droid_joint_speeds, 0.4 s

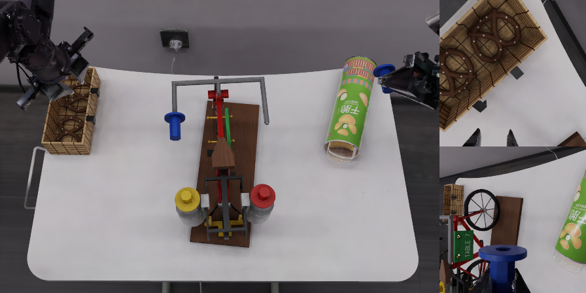R joints -12 99 79 -49 -46 3, 401 -264 242, 38 65 -66, 4 -72 -69, 17. L joints -3 119 97 -52 4 -52, 463 264 141, 22 -9 -97, 72 -65 23, 20. Camera 2 0 866, 42 0 -91, 0 -100 0

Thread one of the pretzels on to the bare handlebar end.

[0.00, 0.00, 0.00, 0.00, 0.00, 0.00, 1.00, 0.11, 0.49, 0.40, -0.29, -0.09, -0.71, 0.79]
